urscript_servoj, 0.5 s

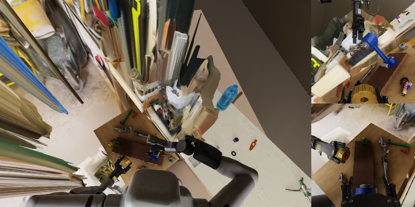R joints 46 47 -64 -125 51 52 14, 313 51 141, 16 69 -70, 98 -21 1, 70. L joints 6 71 77 -102 19 -23 60, 244 194 32, 83 -55 -7, -46 -60 -66, 58. Camera 37 12 1202, 47 2 -88, 5 -100 1
servoj([0.8095, 0.8207, -1.1243, -2.1825, 0.8960, 0.9013, 0.2406]) # right
rq_move(2) # right
servoj([0.1096, 1.2334, 1.3456, -1.7722, 0.3244, -0.4061, 1.0546]) # left
rq_move(44) # left

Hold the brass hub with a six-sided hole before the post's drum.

rq_move(3) # right
servoj([0.0155, 1.2017, 1.2250, -1.6303, 0.6061, -0.5180, 0.9854]) # left
rq_move(194) # left
